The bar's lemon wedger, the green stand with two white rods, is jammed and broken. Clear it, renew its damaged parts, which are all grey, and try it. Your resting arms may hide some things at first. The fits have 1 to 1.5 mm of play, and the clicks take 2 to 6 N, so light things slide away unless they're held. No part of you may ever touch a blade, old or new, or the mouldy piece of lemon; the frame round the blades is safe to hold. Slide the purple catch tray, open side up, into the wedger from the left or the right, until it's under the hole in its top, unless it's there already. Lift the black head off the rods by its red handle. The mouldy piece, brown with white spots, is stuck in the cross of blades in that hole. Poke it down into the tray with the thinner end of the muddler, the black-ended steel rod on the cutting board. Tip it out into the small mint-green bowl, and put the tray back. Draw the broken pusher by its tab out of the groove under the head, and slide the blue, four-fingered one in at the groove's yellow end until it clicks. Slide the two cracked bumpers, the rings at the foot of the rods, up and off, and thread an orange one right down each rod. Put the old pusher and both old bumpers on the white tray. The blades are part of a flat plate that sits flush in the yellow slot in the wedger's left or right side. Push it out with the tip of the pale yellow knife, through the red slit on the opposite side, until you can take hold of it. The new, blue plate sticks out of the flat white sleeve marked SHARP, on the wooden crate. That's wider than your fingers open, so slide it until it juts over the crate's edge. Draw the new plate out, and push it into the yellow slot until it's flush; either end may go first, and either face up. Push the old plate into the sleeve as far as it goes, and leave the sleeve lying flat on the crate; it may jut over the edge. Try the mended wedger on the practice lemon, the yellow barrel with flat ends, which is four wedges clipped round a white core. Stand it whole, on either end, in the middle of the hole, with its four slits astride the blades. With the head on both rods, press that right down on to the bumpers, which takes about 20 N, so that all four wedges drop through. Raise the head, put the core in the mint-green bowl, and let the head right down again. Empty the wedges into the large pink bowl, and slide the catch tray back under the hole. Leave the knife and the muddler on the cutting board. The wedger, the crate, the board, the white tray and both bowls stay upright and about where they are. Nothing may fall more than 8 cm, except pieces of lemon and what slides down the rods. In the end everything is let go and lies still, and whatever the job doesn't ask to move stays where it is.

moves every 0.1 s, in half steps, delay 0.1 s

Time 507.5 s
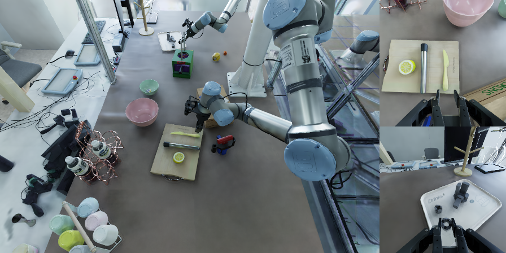C553 R475737657432571519527500596029 L510725413483599502515500599042

R497546508
R499532501
R500520500
R501510499
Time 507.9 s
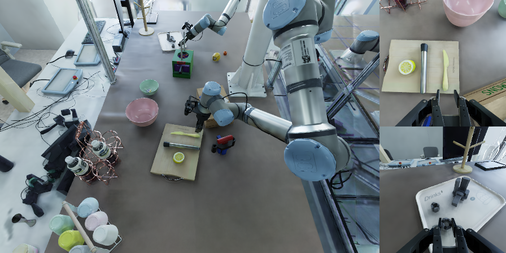C553 R474743658432571520527500596029 L510725413483599502515500599042

R501506499
hold
R501502499499500501514
R500500497499500501513
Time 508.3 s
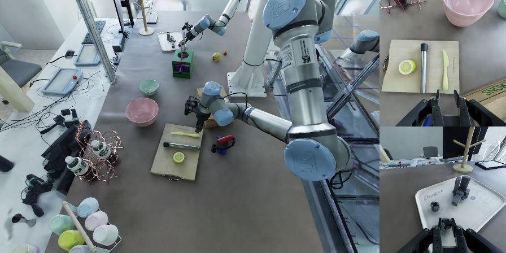C553 R474744658432571520527500596029 L510725413483599502515500599042

R501500499500500500513
R501500499500500500513
R501500499500500500513
hold
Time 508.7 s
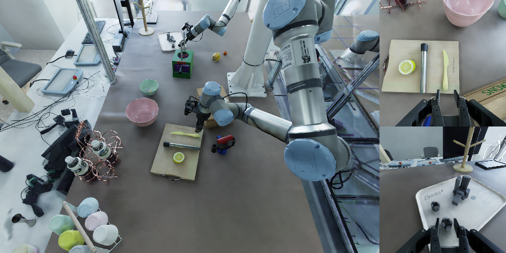C553 R475744658432570519527500596042 L510725413483599502515500599042

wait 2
L499510501
L496522501
L493546501
L489568503
L486578503
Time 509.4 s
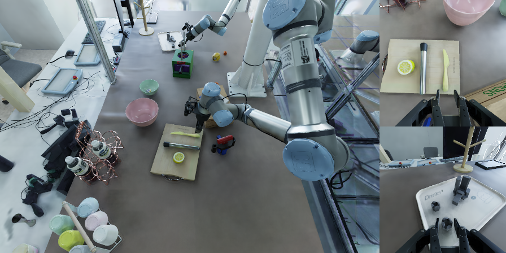C553 R475744658432570519527500596042 L509727413483599502515500599042

L486582503
L487574501
L487566501
L490554501
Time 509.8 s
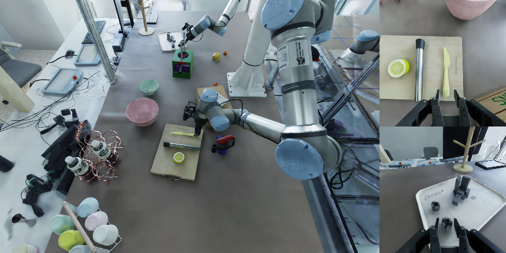C553 R475744658432570519527500596042 L508737413483599502515500599042

L491544503
L494532503
L496520501
L499512501501500501460
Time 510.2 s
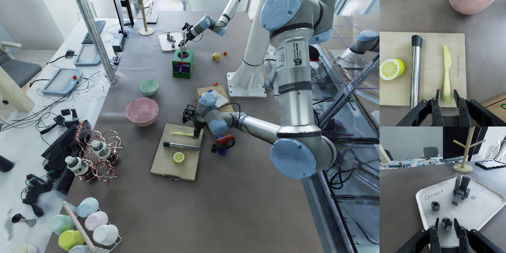C553 R475744658432570519527500596042 L507742413483599502515500599042

L499506501501500501460
L499502501500500500460
hold
L500500500500500500470
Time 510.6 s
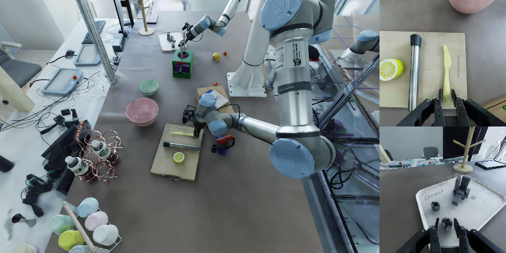C553 R475744658432570519527500596042 L507743413483598503515500599026

L500500500500500500480
L500500500500500500480
L500500500500500500480
R503488500 L500488500
R507476499 L500476500
R518442496 L499454504
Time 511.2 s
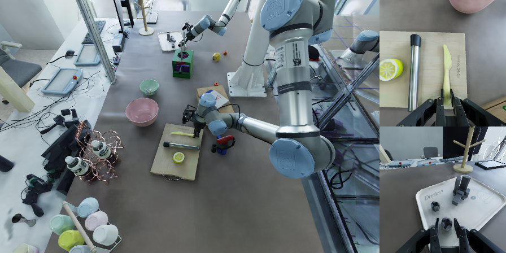C553 R475744658432570519527500596042 L507743413483598502515500599021

R527412493 L497434506500504500490
R535390490 L489442520499512499490
R540378486501500496500 L481456535499520499490
R538400485503496489487 L467478563497536497490
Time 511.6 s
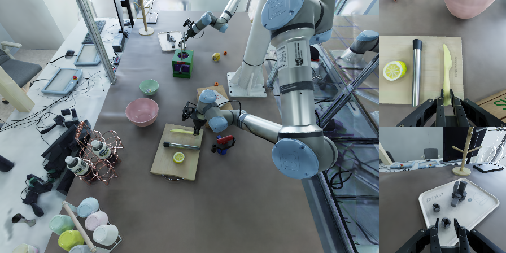C553 R477735657432570519527500596042 L506737414483599503517500599021

R537422483504492479487 L457496590499550496490
R541458479505484462487 L442506624497568494490
R544486474508478448490 L432512651497580494490
R553502471503474438493 L425506675497590494490
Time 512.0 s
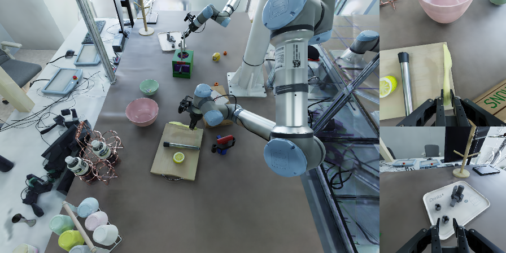C553 R482726656437576519524496597033 L502736424486599505535501594021

R560510467501470432500 L421500690497596494490
R568510464496468431500 L420488699499598496490
R577508464494468431500 L422478703500598497490
R588504464489468432500 L426464704501598499490
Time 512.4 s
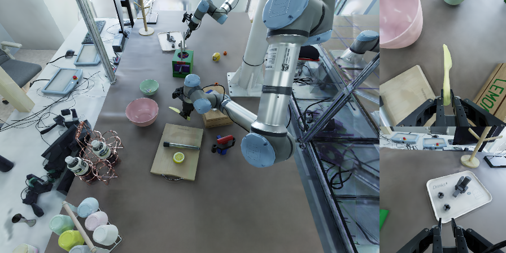C553 R489727652458590514511490599029 L493737446491599508568500573021

R596502467485468431500 L430454706503596500490
R606498468481470432500 L435442704504596499490
R611494470478474432500 L439432703506594500490
R616490470474478433500 L446424696506590500490
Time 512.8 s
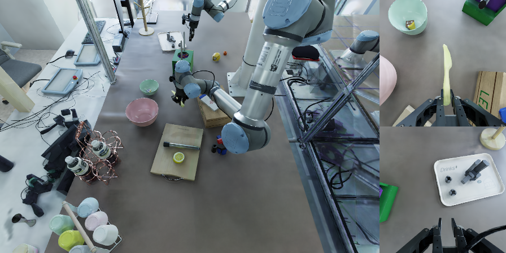C553 R500728649485599505495494600029 L484732471496599512592499540021

R619486473472480435500 L452418688507586501490
R626480471467484432500 L460420668506576503490
R633474470462488430500 L468422650506568503490
R633466467458494429500 L478438631506550503490
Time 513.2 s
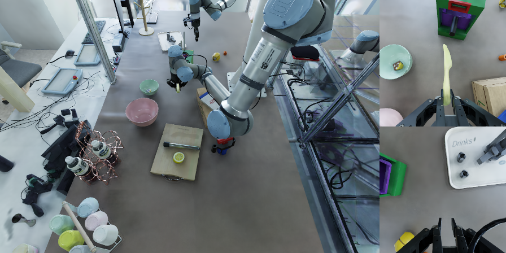C553 R515727646513599494487508599029 L479723494500599515600499505021

R633460464455500429500 L489454617504536501490
R625452464454508430500 L495470595504522501490
R616446464454514433500 L501484575501512501490
R602438461453524432500 L505492551500506500490
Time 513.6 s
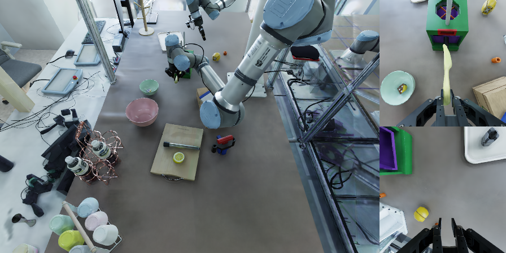C553 R531722642541588477491529595029 L476717508502599517599500488021

R592432460451532430500 L504496530
R572428460453540432500 L503498517
R556426459455546432500 L503500509
R530428462460552436500 L501500504
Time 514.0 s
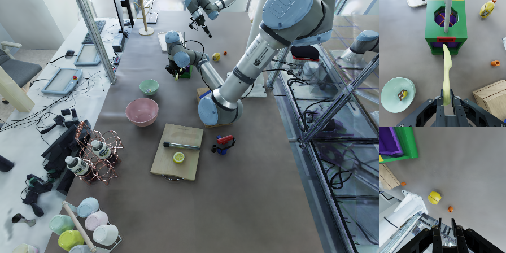C553 R543715637560566456513547588029 L477716512502599517599500486021

R513432465464556437500
R489438472469562438500
R471444476474568436500
R452456483479570433500
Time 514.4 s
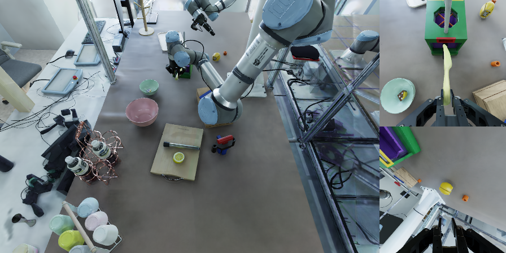C553 R546706633562541433545551573029 L477716513503599517599500486020

R438464488484572432500
R426476497491570431500
R419484501495568432500
R414494506499564428500
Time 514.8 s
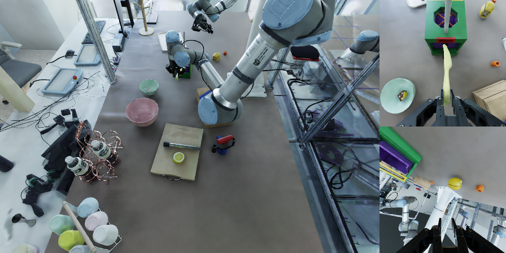C553 R539701631548520414576539551029 L477716513503599517599500486020

R408502509502562425500
R405510512504558421500
R405516512504556418500
R409520511504550418500
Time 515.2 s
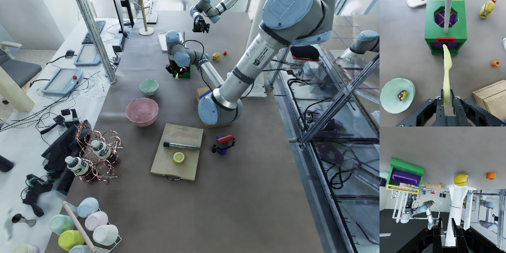C553 R529701632528508404595512529029 L477716513503599517599500486020

R415522508505544419500
R415522502504540415500
R417522498501536412500
R417524489499534405500
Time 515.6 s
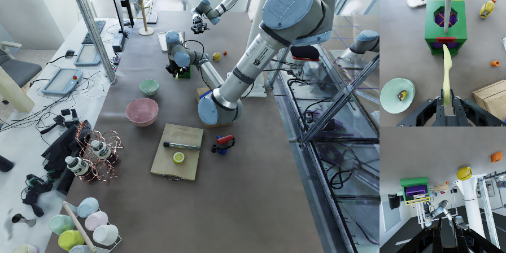C553 R518703633510503401597478509029 L477716513503599517599500486020

R417524484498532401500
R422522475497528397500
R425522470495524395500
R425518458493520387500
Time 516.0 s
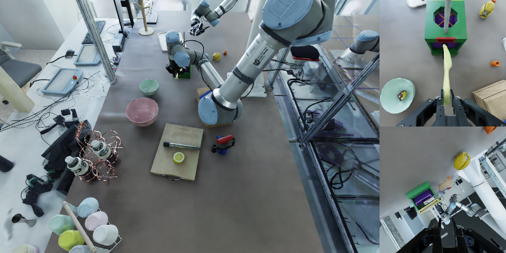C553 R508706631498501400581442497029 L477716513503599517599500486020

R425518450490518381500
R428514441488516380500
R433512437487512381500
R443518430487510398500
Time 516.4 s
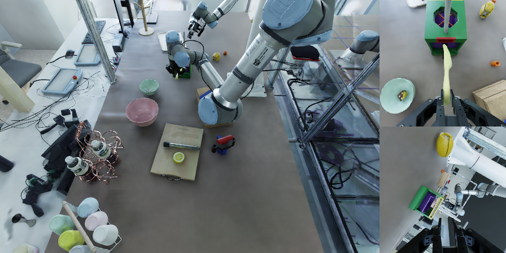C553 R499708626490501400545411495029 L477716513503599517599500486020

R450524426487508412500
R463536419491506436500
R471548413495504458500
R479546425497502475500
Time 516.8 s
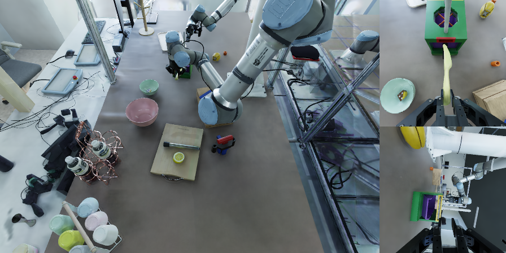C553 R493711618486500401508400499029 L477716513503599517599500486020

R486542438499500487500
R493530456499500493500
R496518473
R499510484
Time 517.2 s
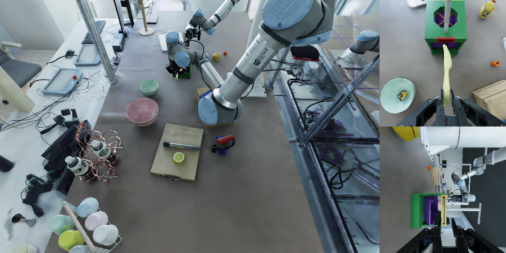C553 R491715610486500401501400500029 L477716513503599517599500486020

R500506492
R500504494
R501502496
R501502496
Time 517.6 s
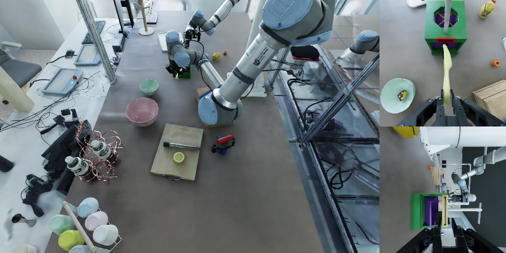C553 R491716609486500401500400500029 L477716513503599517599500486020

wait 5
L501500504
L503502511
L503502517
L504504521
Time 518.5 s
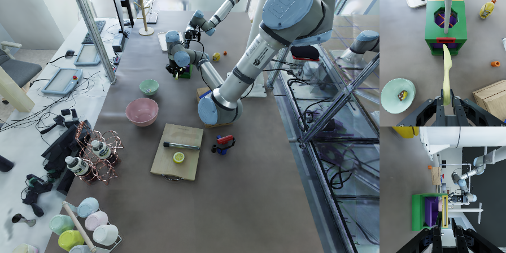C553 R491717608486500401500400500029 L477716513502599517599500486020

L507504524
L507504524
L507504524
L507502524
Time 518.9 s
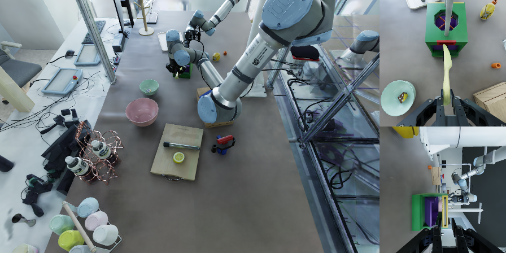C553 R491717608486500401500400500029 L477716516502599517599500486020

L507502527
L508502528
L510504533
L510504535
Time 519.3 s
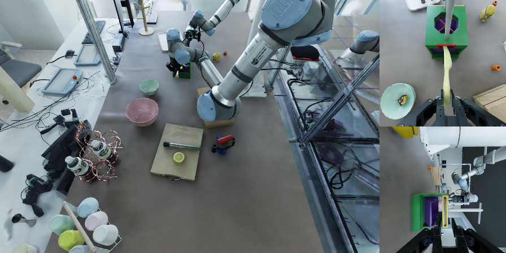C553 R491717608486500401500400500029 L477716519502599517599500486020

L510504538
L508502540
L510502535
L508502531
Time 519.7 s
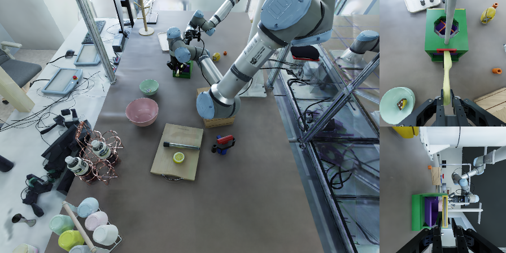C553 R491717609486500401500400500029 L478716523502599517599500486020

L507504521
L506504514
L506504509
L504502504
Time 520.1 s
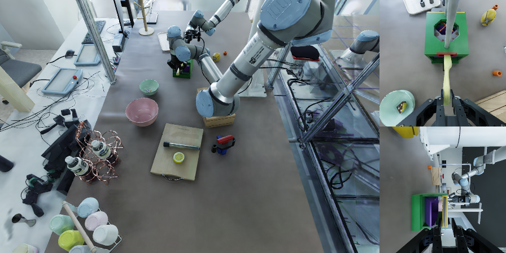C553 R491717609486500401500400500029 L478716526502599517599500486020

L504502504
L503502503
hold
hold
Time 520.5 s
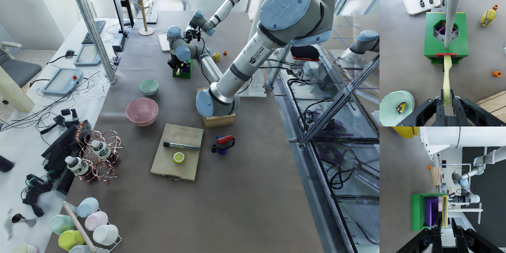C553 R491717609486500401500400500029 L479716526502599517599500486020

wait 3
L499500487
L496500476
L492500449
L488498425
L484498407499498501490
L485498397499496501490
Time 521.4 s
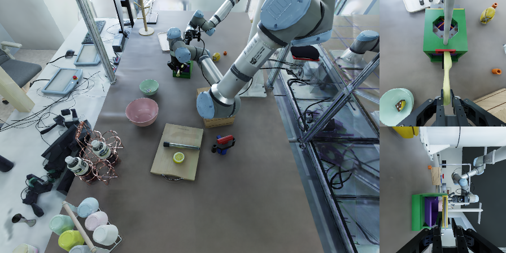C553 R491717609486500401500400500029 L479717522503599517599500486020

L492504390497484500490
L502508385496474499490
L515512364496454499490
L527514345494440497490
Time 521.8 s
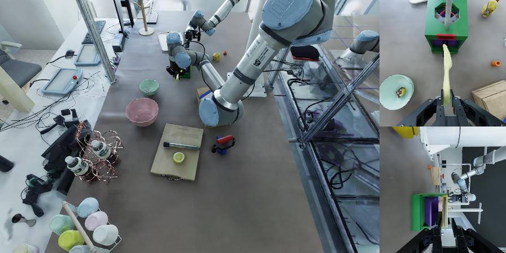C553 R491717609486500401500400500029 L478718509502599516600499491020

L541508322494424500490
L550504305494414500490
L558500294494406500490
L564500288496402501490
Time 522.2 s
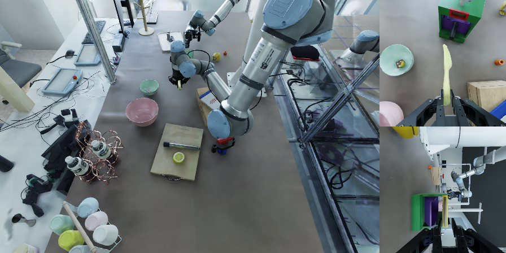C553 R491717609486500401500400500029 L483719489499599513598499520020

L566510287496400501490
L566520287497400503490
L563538290499400501490
L560554293500402503490
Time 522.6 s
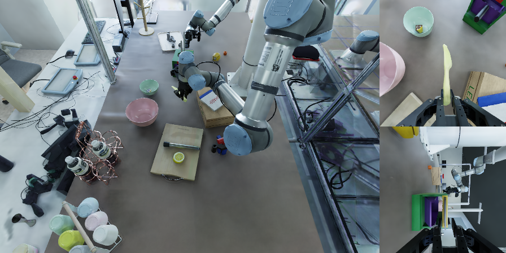C553 R491717609486500401500400500029 L490721464493599510582500558020

L561562297500404503490
L563564298501406504490
L561556311503414506490
L560548324503420506490
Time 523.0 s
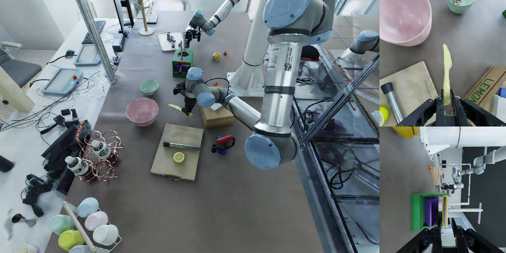C553 R491717609486500401500400500029 L497728439489599506552501585020

L552536348503432506490
L548526369503442506490
L536532403503456503490
L528540428503468503490
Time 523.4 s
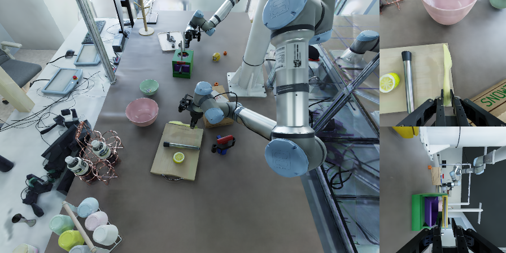C553 R491717609486500401500400500029 L504733421485599503525500597020

L517548455501480501490
L509554472501488501490
L506548483
L502542490
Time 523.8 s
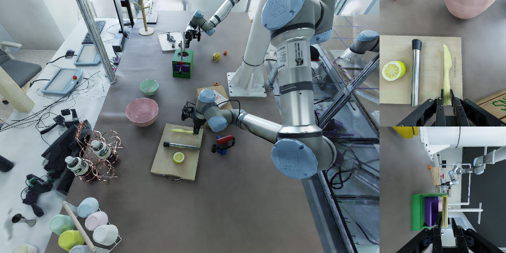C553 R491717609486500401500400500029 L506738414484599503515500599020

L501528496
L500518497
L499508499
L499504499
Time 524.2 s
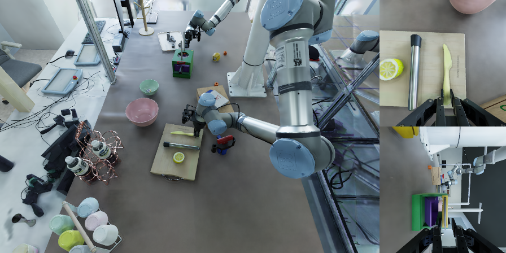C553 R491717609486500401500400500029 L507742413484599503514499599020

hold
L500500500500500500520
L500500500500500500520
L500500500500500500520
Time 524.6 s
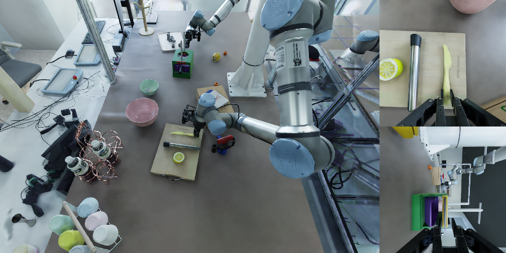C553 R491717609486500401500400500029 L506743413484599503514499599020

L501500499500500500520
L500500500500500500517
hold
hold
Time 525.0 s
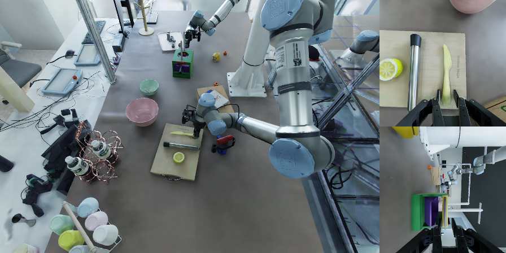C553 R491717609486500401500400500029 L506743413484599503514499599040

hold
R499500493
R497500486
R496500473
R496502462500502500500
R496502453
R495502449500504500500
